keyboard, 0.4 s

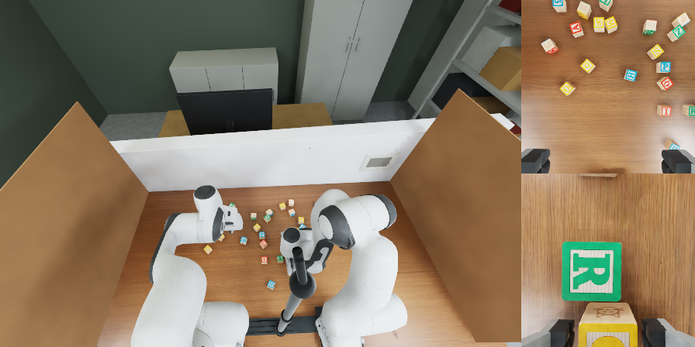R 111 1148 357, 2 100 -1, -6 1 100, 46. L -196 852 374, 0 100 -4, 100 0 3, 78. Camera 1166, -2 78 63, 100 3 0

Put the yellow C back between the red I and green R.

R> x22
